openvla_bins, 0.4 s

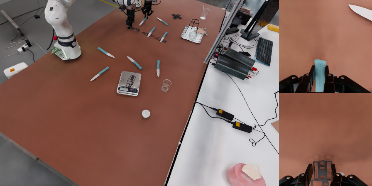R -94 -654 1478, -10 60 80, 43 -69 57, 41. L 73 -800 1587, -8 54 84, 88 43 -19, 23. Camera 848, 8 -59 -81

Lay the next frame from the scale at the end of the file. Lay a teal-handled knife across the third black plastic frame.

127 126 133 128 128 128 3 127 128 127 128 128 128 0
